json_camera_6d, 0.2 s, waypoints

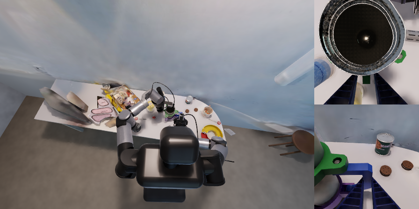R 225 96 1246, 15 -68 72, 99 9 -12, 16. L 53 50 1224, 30 41 86, -13 91 -39, 33. Camera 1270, -1 -40 -92
{"right": {"position": [0.225, 0.096, 1.246], "rotation": [-0.016, -0.732, -0.681, 0.988, 0.094, -0.123], "gripper": 0.016}, "left": {"position": [0.053, 0.050, 1.224], "rotation": [0.945, -0.004, -0.326, -0.130, 0.912, -0.389], "gripper": 0.033}}

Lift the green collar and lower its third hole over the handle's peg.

{"right": {"position": [0.223, 0.095, 1.245], "rotation": [-0.015, -0.723, -0.690, 0.988, 0.094, -0.120], "gripper": 0.000}, "left": {"position": [0.053, 0.050, 1.224], "rotation": [0.945, -0.004, -0.327, -0.131, 0.912, -0.389], "gripper": 0.034}}
